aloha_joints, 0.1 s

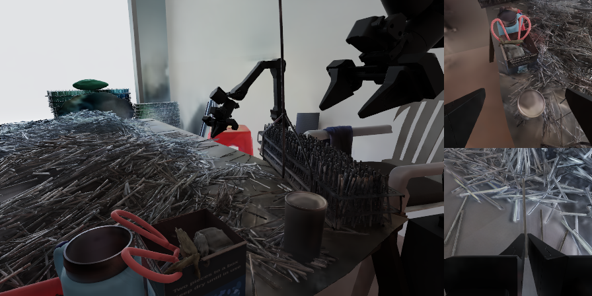R joints 4 96 48 -4 -21 -24, 393 -348 65, 55 41 -73, 58 -81 -1, 1. L joints 1 70 73 -45 0 0, 351 446 283, 75 2 -66, 2 -100 0, 86. Camera 641 804 332, -24 -93 -27, -97 25 0
[0.010, 1.219, 1.275, -0.777, -0.007, -0.004, 1.00, 0.072, 1.674, 0.844, -0.069, -0.375, -0.413, 0.01]

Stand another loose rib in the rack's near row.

[0.010, 1.219, 1.275, -0.777, -0.007, -0.004, 1.00, 0.072, 1.634, 0.875, -0.132, -0.377, -0.419, 0.00]
